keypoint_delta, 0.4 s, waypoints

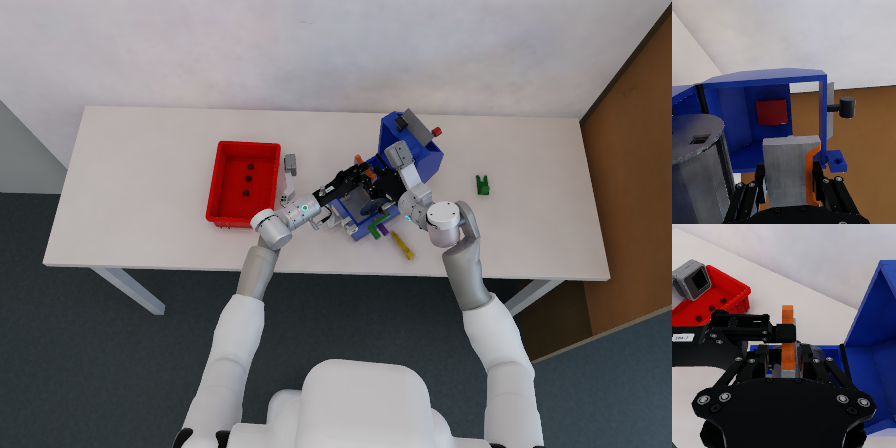R 91 1021 570, -49 50 71, 82 0 57, 27. L 73 1054 596, 82 -1 57, 0 -100 -2, 41. Camera 1267, 1 92 40, 100 -1 0

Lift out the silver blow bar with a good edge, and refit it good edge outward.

R516486478498500498506500503 L500501500501539499499457501
